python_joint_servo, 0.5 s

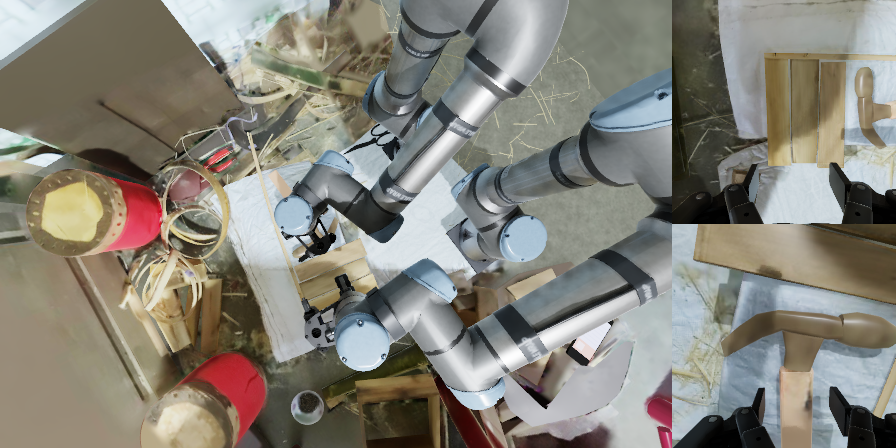R joints -74 -89 -132 -49 90 -74, 410 -194 124, 0 0 -100, 100 -2 0, 62. L joints -91 -83 -110 -77 90 12, 427 29 287, 0 0 -100, -24 -97 0, 67. Camera 367 -110 1024, -2 -3 -100, -80 60 0
right.servo_j([-1.297, -1.552, -2.301, -0.860, 1.572, -1.288])
right.gripper.move(0.062)
left.servo_j([-1.591, -1.448, -1.925, -1.340, 1.573, 0.218])
left.gripper.move(0.067)

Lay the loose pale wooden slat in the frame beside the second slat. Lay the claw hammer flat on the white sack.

right.servo_j([-1.295, -1.388, -2.124, -1.200, 1.572, -1.286])
left.gripper.move(0.068)
